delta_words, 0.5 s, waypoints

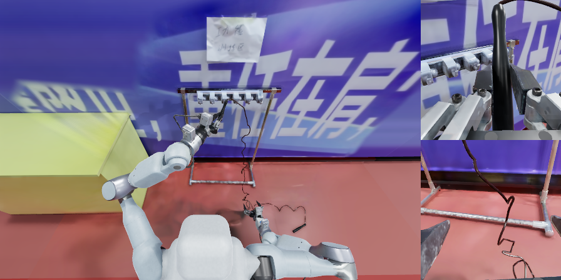R 296 1215 447, -21 33 92, 98 0 22, 101. L 49 475 581, 57 0 82, 82 0 -57, 18. Camera 1550, 0 75 66, 100 0 0

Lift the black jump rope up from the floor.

R right 3 down 72 away 65 tipaway 2 L right 0 tipaway 0 close 18
